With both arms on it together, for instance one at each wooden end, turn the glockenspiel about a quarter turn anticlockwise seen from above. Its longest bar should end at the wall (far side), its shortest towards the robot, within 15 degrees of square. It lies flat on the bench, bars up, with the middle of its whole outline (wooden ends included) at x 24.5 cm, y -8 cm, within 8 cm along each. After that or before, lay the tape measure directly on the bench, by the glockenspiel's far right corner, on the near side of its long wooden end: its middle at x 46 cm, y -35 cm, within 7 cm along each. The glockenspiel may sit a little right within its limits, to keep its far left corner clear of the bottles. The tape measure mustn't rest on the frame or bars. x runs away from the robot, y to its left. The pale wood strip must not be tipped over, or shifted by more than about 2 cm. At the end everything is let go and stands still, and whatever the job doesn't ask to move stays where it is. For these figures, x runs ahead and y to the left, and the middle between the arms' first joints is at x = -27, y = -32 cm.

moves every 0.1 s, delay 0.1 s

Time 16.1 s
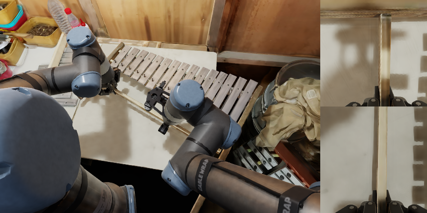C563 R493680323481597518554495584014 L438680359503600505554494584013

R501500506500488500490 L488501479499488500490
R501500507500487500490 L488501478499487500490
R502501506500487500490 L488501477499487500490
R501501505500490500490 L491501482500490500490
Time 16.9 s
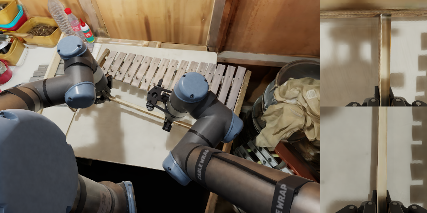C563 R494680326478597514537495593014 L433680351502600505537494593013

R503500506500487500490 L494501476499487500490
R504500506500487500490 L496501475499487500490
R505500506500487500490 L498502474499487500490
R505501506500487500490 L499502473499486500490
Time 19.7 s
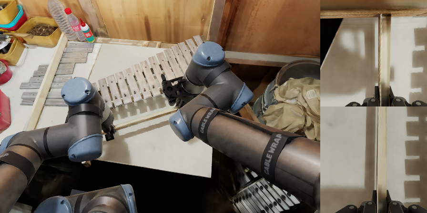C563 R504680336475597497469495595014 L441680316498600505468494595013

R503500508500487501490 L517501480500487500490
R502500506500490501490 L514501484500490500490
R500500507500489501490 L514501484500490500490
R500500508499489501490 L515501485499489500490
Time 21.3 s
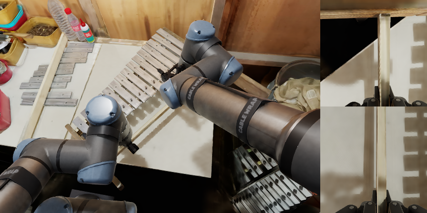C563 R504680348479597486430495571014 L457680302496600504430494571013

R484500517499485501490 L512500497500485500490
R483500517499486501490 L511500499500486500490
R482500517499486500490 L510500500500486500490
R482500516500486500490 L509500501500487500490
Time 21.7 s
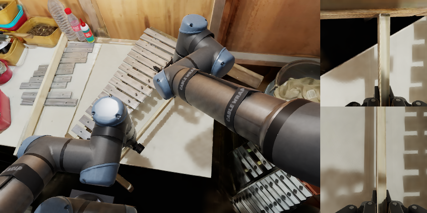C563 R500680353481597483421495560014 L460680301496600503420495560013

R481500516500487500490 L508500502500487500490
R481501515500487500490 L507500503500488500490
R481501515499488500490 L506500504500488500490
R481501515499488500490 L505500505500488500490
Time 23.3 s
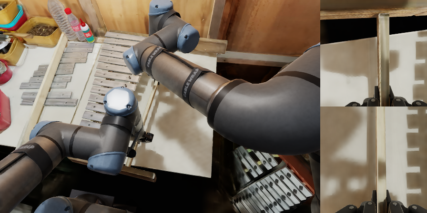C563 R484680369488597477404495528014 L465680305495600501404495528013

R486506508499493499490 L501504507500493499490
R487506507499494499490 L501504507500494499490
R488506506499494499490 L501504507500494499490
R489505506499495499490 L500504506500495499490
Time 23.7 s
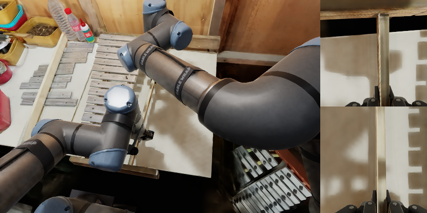C563 R480681371490597476403496522014 L466681307496600501403496522013

R490505505499495499490 L500504506500496500490
R491505504499496499490 L500503505500496500490
R493504503499496500490 L500503505500497500490
R495505502 L500504504
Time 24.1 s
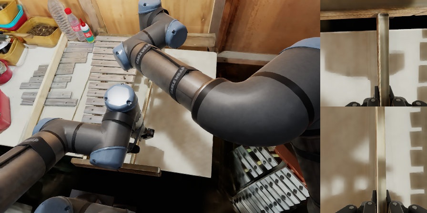C563 R478682373492597475402497519014 L466682308497600500402497519014

R497506501499498499490 L500505503
R498507500 L499505502500499499490
R499507499 L499506501
R499507498 L499506500
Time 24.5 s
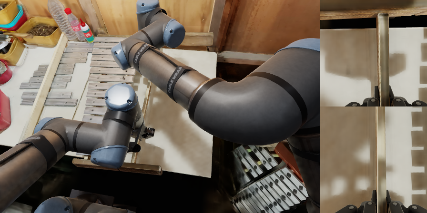C563 R477683374493597475401497517014 L466683308497600500402497517014

R500507498 L499506500
R500507498499500499490 L499505500
R500506498 L499505501500500499490
R500506498 L499505500
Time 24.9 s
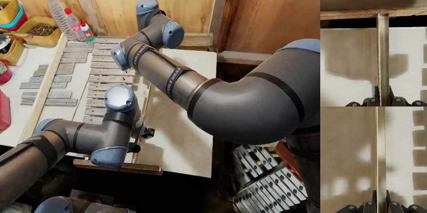C563 R477684374493597475401498517014 L466684308498600500402498517014

R500506498499500498490 L499505500
R500507498 L499505500
R500507497 L499505500
R500507497 L499505500
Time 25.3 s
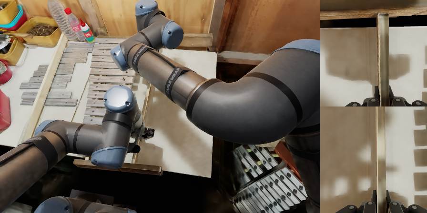C563 R477685374494597475401499517014 L466685308499600500401499517013

R500507497 L499505500499500499490
R500507497 L499505500
R500507498 L499504500
R500507497 L499503500
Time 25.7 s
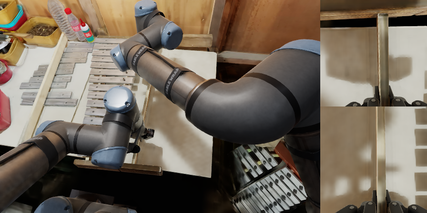C563 R477686374495597475401499517013 L466686309500600500401500517013

R500506497 L499502500
R501506497
R501505497
R501505497
R501505497
R501505497
R501505497
R501505497499501499522 L500501500500500500523
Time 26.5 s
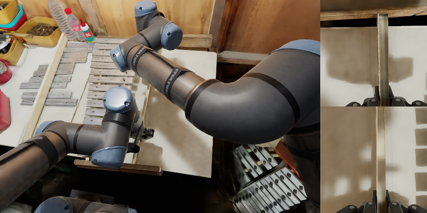C563 R477686374495597475401499517013 L466687309500600500401500517013

R501505497499501499522 L500501500500500500523
R501505497499501499522 L500501500500500500523
R501505497499500499522 L500501500500500500523
R502505498499500499513 L499501498500500500514
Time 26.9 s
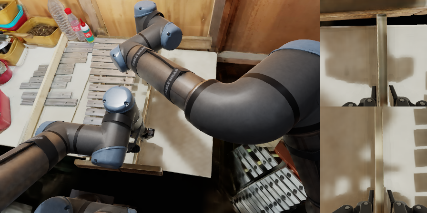C563 R476686374495597475401499517035 L466687309500600500401500517036

R502505498 L499501498
R502504498 L499501498
R502503499
hold
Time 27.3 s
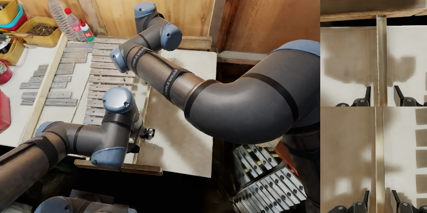C563 R477687373495597474401500517035 L466687309500600500401500517036

hold
hold
hold
R500480501500500500515 L500482501500500500514
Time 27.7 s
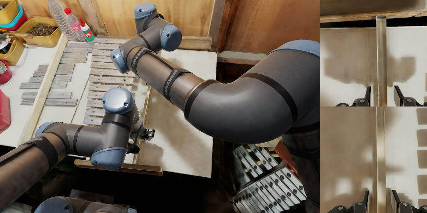C563 R477688373496597474401500517035 L466687308500600500401500517035

R499462500500500500515 L500464501500500500514
R509443496501502500529 L490445506500498500529
R519428492502505499529 L480432511500497500529
R536428485504509499529 L464431519500494500531
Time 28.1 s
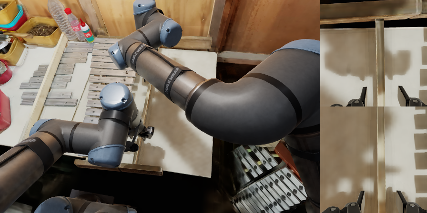C563 R478679372496597474402501518050 L465678309500600500401500516049

R551432478505513498527 L451434526500492500528
R562437473505515497515 L440438531500490500516
R551454478505512498513 L451455525500492500513
R554456476505513498500 L448457527500491500500
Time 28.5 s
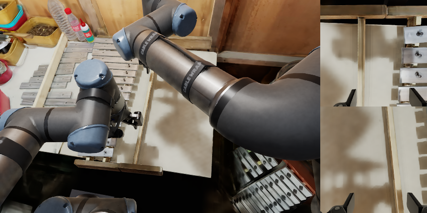C563 R488665368496597477403502526077 L455665315500600500401500511077

R557456475505514498500 L445457529500491500500
R563452472505515498500 L439454533500490500500
R569449470506517497500 L434450536500489500500
R554460476505513498500 L448461528500491500500
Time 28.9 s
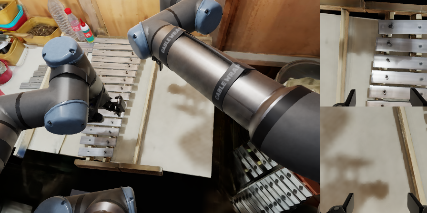C563 R504653361495598482408503538078 L440653323500600500400500502078

R555459475505513498500 L446460528499491500500
R557458474505514498500 L444459529499491500500
R563453472506515497500 L439454533499490500500
R569449469506517497500 L433451536500489500500
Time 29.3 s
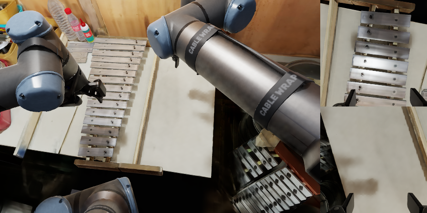C563 R517643355496599487413503549078 L427643330500600500400500494078

R555460476505513498500 L447461528500491500500
R556459475505514498500 L446460529500491500500
R558458474505514498500 L444459529500490500500
R564454471505515497500 L439455533500490500500
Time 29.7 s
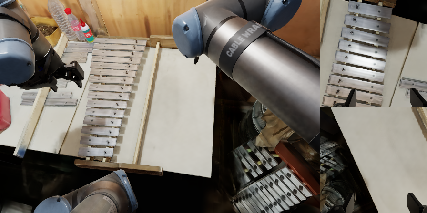C563 R530634349496600491418502558078 L415634337500600500401500487078

R569450469505517497500 L433451536500489500500
R554461475504513498500 L447462528500491500500
R556459474505514498500 L446460529500491500500
R554461475505513498500 L448462528500491500500
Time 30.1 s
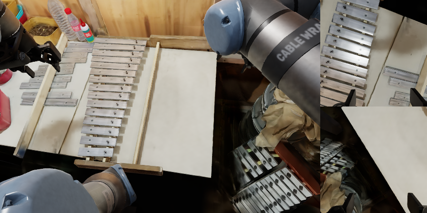C563 R545623343498600495426502567078 L400623345500600500402500479078

R557459474505514497500 L445460529500491500500
R545467480504511498500 L457469523500493500500
R531477486503507498500 L470478516499495500500
R518486491502504499500 L483488509499497500500
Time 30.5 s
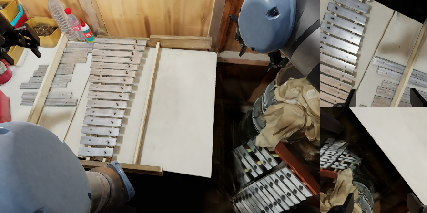C563 R558614337500600499434500575078 L388614352500600500404500472078

R509493495 L491494505
R504496498 L496497502
R502498499 L498499501
hold
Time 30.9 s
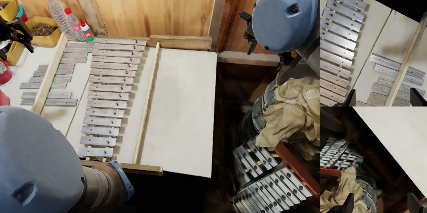C563 R560612335500600500435500576078 L385612353500600500404500471078

hold
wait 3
L497501504
L485502514501498500500
L467506529501496500500
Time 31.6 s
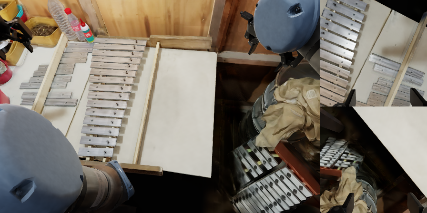C563 R561612335500600500435500576078 L385612353500600499405500470078

L444511547501494500500
L422519563500491500500
L400531576500489500500
L417527562500491500500
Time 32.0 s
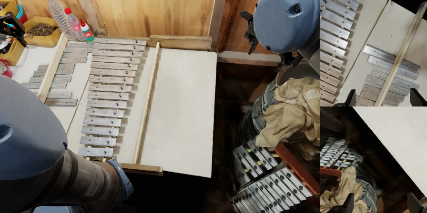C563 R560612335500600500435500576078 L371615365500600500406500465078

L405539566500490500500
L394551567500489500500
L413544553500491500500
L401557555500490500500
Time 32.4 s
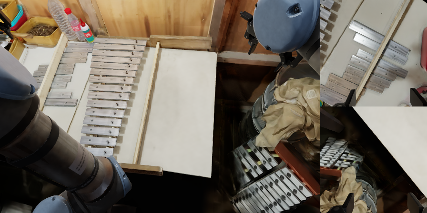C563 R560612335500600500435500576078 L351623379500600500409500458078

L394570553500490500500
L415558541500492500500
L409569539500491500500
L410574534500491500500
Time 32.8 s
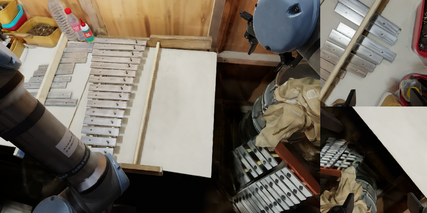C563 R560612335500600500435500576078 L328637392500600499413500451078

L411578530500490500500
L419574525501491500500
L437560518501493500500
L458541511501496500500
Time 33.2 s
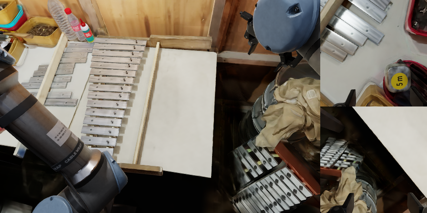C563 R560612335500600500435500576078 L306656400500600500417500444078

L476525506
L488513503
L494506502
L497503501
